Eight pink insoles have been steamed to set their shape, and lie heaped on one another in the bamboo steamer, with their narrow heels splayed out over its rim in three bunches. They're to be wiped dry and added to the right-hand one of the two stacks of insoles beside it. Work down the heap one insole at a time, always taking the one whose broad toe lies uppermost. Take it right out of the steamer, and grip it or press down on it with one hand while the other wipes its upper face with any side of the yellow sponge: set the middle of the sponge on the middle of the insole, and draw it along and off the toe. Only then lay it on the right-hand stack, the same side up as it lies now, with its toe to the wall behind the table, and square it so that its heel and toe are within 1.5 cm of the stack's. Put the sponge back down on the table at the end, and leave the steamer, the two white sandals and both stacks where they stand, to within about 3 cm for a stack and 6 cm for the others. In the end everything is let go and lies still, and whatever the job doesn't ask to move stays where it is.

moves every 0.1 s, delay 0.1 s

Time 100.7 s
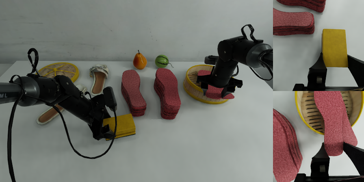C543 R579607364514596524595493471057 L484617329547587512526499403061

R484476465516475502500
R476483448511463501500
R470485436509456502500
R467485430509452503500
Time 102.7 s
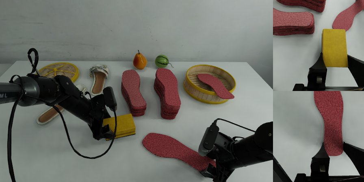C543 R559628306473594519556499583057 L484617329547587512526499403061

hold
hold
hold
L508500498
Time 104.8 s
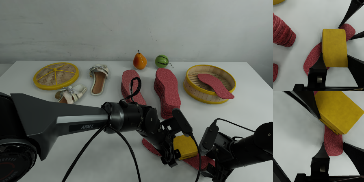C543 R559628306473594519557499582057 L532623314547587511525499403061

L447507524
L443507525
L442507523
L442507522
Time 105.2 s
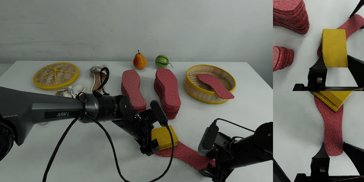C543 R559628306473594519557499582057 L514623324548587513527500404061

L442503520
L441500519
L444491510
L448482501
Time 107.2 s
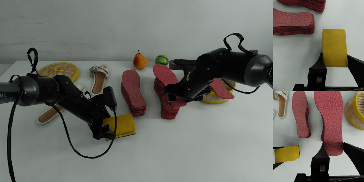C543 R538603353491593536600509501057 L484616329548587512526499403061

R499508514496509499500
R502506505499503499500
R502502504
R502499505
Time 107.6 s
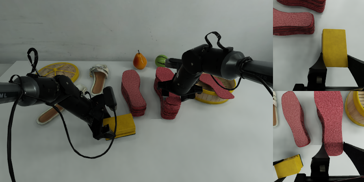C543 R537607356495594532599508493057 L484616329548587512526499403061

R501498505
R502498505
R502497505
R501496505
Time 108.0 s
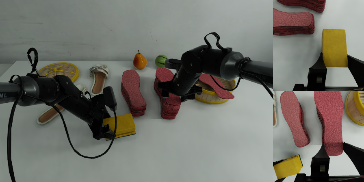C543 R537607356495595532599508493057 L484616329548587512526499403061

R501496505
R501496504
R501496504
R500497503
R500498502
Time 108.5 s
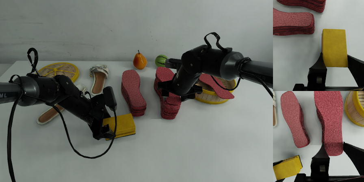C543 R538607357495594533599507493057 L484616329548587512526499403061

R500498501
hold
hold
R500498500499500500514
R500497500499500500514
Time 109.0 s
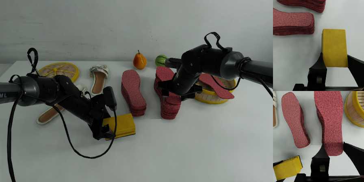C543 R538606357495594534599508493060 L484616329548587512526499403061

R501493499499500500508
R502491497
R517490498497500498500
R531489500496499497500
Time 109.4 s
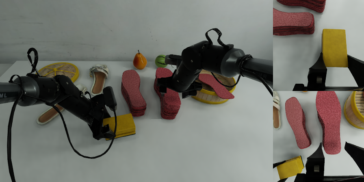C543 R538603358495594535599508494070 L484616329548587512526499403061

R552494503495499496500
R565499505494499496500
R573503506493499496500
R576505505492499496500
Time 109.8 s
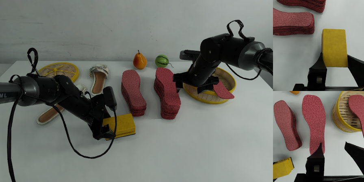C543 R554601361499595533600503494070 L484616329548587512526499403061

R575505505493498496500
R574507506493498496500
R562509504493498497500
R551509503493498498500
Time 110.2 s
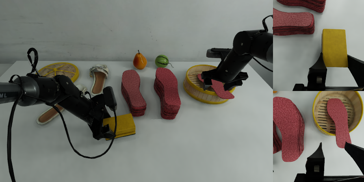C543 R580601365504596528600497494070 L484616329548587512526499403061

R530511499492499500500
R515514497491499501500
R504512495493499502500
R499509494495499502500
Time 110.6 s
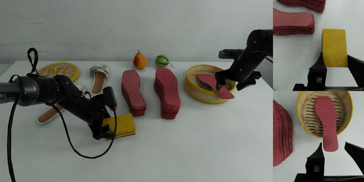C543 R591604367506597522600495496070 L484616329548587512526499403061

R498505495496500502500
R498504495497500502500
R499504495497500502500
R499505495497500502500
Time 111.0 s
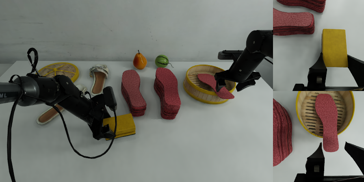C543 R591604367506597522600495496070 L484616329548587512526499403061

R499504495497500501500
R499504496
R500503498
R500502499
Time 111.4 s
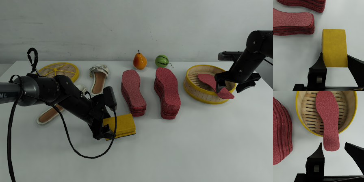C543 R591605366505598520600496496070 L484616329548587512526499403061

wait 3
R500506501
R500512502498499500500
R501517503
R501519505498498499500
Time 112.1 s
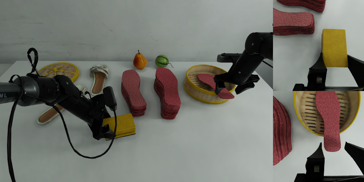C543 R591607366505598517600496497070 L484616329548587512526499403061

R501511505
R501505505
R501499505
R501497505503499499500
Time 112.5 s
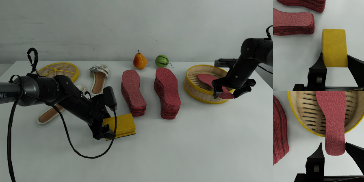C543 R591612366505599514600496498070 L484616329548587512526499403061

R501497505
R501498505
R500498504
R500498502
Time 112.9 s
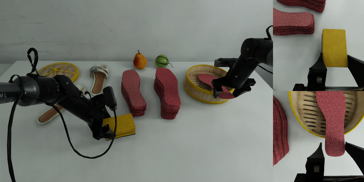C543 R591612366505599516600496498070 L484616329548587512526499403061

hold
hold
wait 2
R500499500500500500495
R500499500500500500495
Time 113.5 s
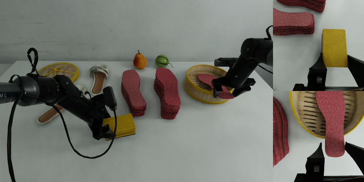C543 R591612367505599516600496498069 L484616329548587512526499403061

R500499500500500500495
R500499500500500500495
R500499500500500500495
R500499500500500500495
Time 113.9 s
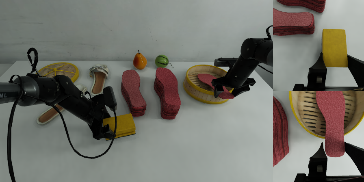C543 R591612367505599516600496498062 L484616329548587512526499403061

R500499500500500500495
R500499500500500500495
R500500500500500500495
R500499500500500500495
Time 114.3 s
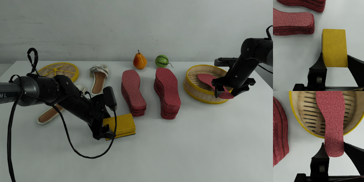C543 R591612367505599516600496498058 L484616329548587512526499403061

R500499500500500500495
R500494500504500501507
R500489499509500502500
R498480496517498505500
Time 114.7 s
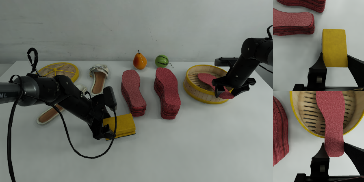C543 R591610366505598519600495499058 L484616329548587512526499403061

R497474494523497507500
R487479480520488507500
R479487467514479505500
R468496450509469503500
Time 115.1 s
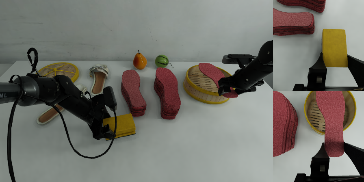C543 R589604361496593537600501508058 L484616329547587512526499403061

R462500438507463503500
R459500432506460503500
R458499430506459503500
R458504429504460503500
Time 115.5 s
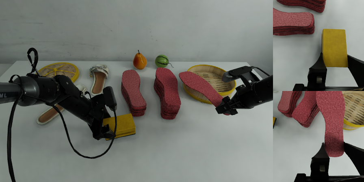C543 R577603340477590538587502549058 L484616329547587512526499403061

R457510427502460504500
R461529433498468500500
R464545440495476497500
R473558454493488494500
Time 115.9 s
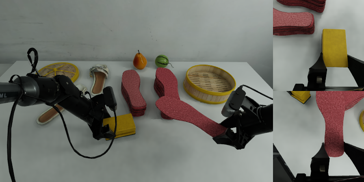C543 R563610314462590524556502583058 L484616329547587512526499403061

R482562469494496491500
R491550485496501494500
R496538494497503497500
R498521499498503499500
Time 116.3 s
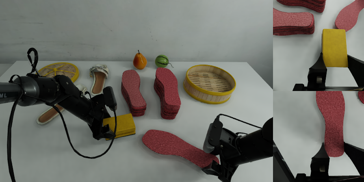C543 R559626306469593518552501585058 L484616329547587512526499403061

R499511499
R499506498
R499506497
R499506497
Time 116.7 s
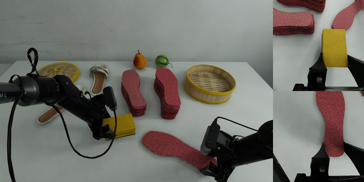C543 R559628307469593519553500585058 L484616329547587512526499403061

R499505496
R499504497
R499502498
hold
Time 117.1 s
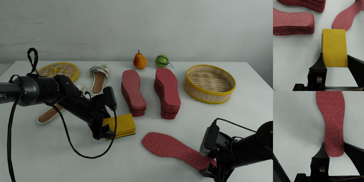C543 R558629306469594517553502585058 L484616329547587512526499403061

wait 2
L508500498
L516500496
L537501489
L555501485
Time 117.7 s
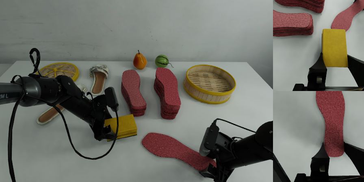C543 R558629306469594517553502585058 L488617327548587510525498403061

L570501481
L578501481
L581501481
L582501481
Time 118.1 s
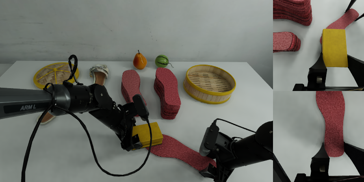C543 R558629306469594517553502585058 L512617319547588509523498403061

L571505485
L561508487
L539515494
L522520500
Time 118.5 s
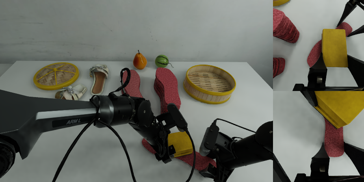C543 R558629306469594517553502585058 L532620313545589510524498403061

L510517503
L506512505
L498509506
L490508507
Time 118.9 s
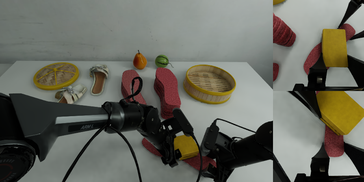C543 R558629306469594517553502584058 L534623313546588511525499403061

L474508513
L459508519
L447508523
L443508524
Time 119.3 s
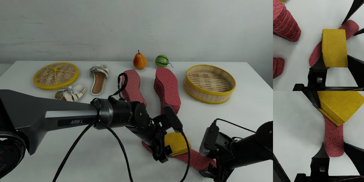C543 R558629306469594517553502584058 L524623319548587512526499403061

L442508523
L442508522
L442504520
L442501519
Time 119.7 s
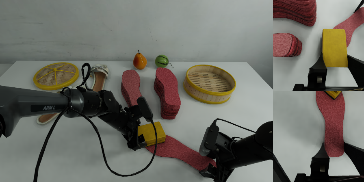C543 R558629306469594517553502584058 L505623327548587513527500404061

L445492511
L449483503
R500493501502500503500 L456481497499498500490
R500487501504501506500 L461484495500495500490
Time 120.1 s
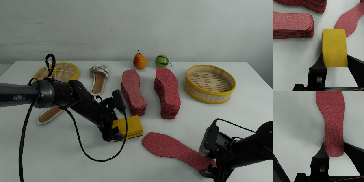C543 R558629306469593518554502584058 L487619330547587513528499404061

R497469507507503510500 L456492495500486500490
R494455511507506513500 L448498495500478500490
R489442523507512513500 L436501497500469500490
R486435534507518513500 L428501500501463500490
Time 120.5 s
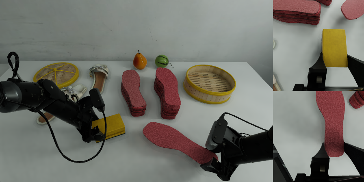C543 R557619308461589525557501582058 L473617327545588518542498409061

R481445550503528509500 L426501502501461500490
R478459559499534504500 L427501502501461500490
R477476564494537501500 L440509502501468500490
R486488551496529500500 L464508503501480500490
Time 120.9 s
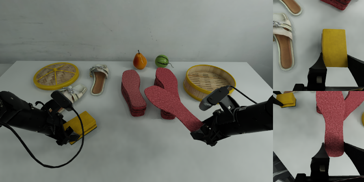C543 R549603326465586538582508557058 L447618327531588536578498437061

R485492555495531499500 L472514503501484500490
R481493560494533499500 L483517503501490500490
R477491569493538500500 L489522502501494500490
R482496560493535500500 L495517502501497500490
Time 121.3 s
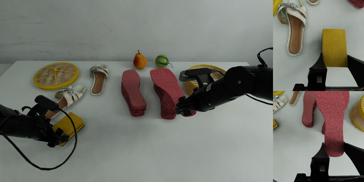C543 R543602342479589541595510528058 L441621327527587540585499447061

R486502549493529500500 L496510502
R493506529495518500500 L497505502
R498508514496509499500 L497504502
R501506506498503499500 L497504501
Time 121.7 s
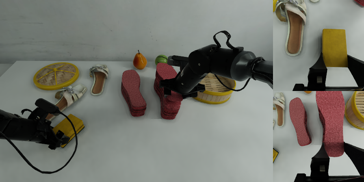C543 R538605356491592537599511496058 L441624328527587542585499447061

R501503504 L497504501
R501499504 L498503501
R501497504 L499502501
R501496504
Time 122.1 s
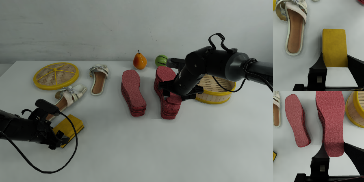C543 R538606356492593536599511495058 L440625328526587542586499448061

R501496504
R501496504
R501496504
R501496504
R501497503
R501498502
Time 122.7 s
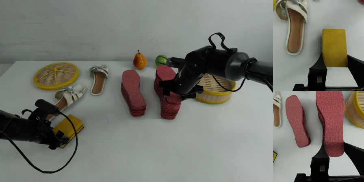C543 R538606357492593536599511496058 L440625328526587542586499449061

hold
hold
hold
R499499501500500500518 L500500500500500500536
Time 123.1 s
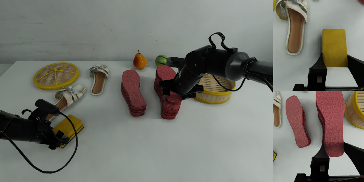C543 R538606357492593537599510496058 L440625328526587542586499449061

R499499501500500500518 L500500500500500500536
R500500500500500500511 L500500500500500500524
R501502498 L500500500500500500505
R501502498
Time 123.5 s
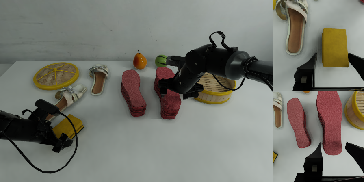C543 R538605358492592537599511496075 L440625328526587542586499449095

R501502498
R501502498
R501497498 L500492500
R500491499 L500484500
R502481489 L498467497
R504471481 L497453493
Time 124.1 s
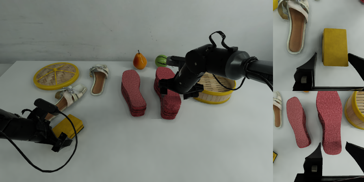C543 R538604357492593537599510496076 L439622328525588542586500450095

R507470469 L488456477
R508476460 L480466463
R507485464 L481479464
R506491473 L487488469
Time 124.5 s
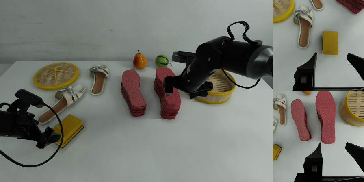C543 R540596348492592538599511496076 L434610322525587543587500451095

R503495485 L495494481
R502497492 L499497489
R501498496 L501499494
R500498496 L501499495
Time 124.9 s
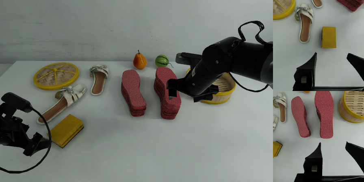C543 R541594344492592538599511496076 L432607317525587543587499450095

R500498496 L501499496
R500498496 L501499496
R501498497 L501499497
R500499498 L501500498
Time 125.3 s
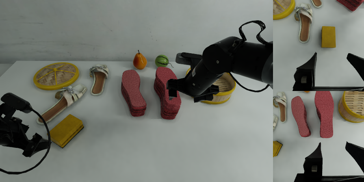C543 R541594343492592537599510496076 L432607316525587542586499449095

hold
hold
hold
hold
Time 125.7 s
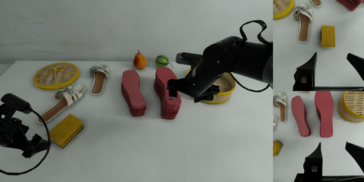C543 R541594343492593537599510496076 L432607316526587542586499449095

hold
hold
hold
hold
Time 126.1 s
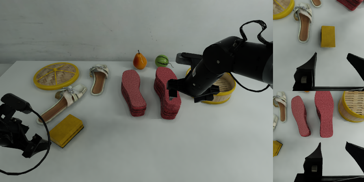C543 R541594343492593537599510496076 L432607316526587542586499449095

hold
hold
hold
hold
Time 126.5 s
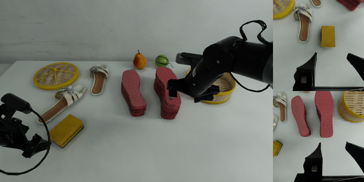C543 R541594343492593537599510496076 L432607316526587542586499449095

hold
hold
